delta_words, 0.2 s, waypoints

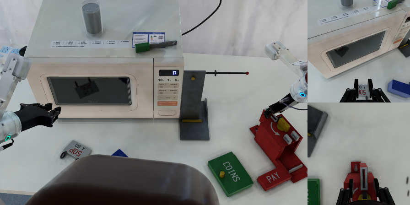R 353 828 640, -15 94 30, 90 1 43, 43. L -250 697 547, 36 58 73, 90 0 -44, 20. Camera 939, 0 78 63, 100 0 0

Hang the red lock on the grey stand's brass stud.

R left 2 down 18 away 8 tipaway 0 close 1 L right 0 tipaway 0 open 1
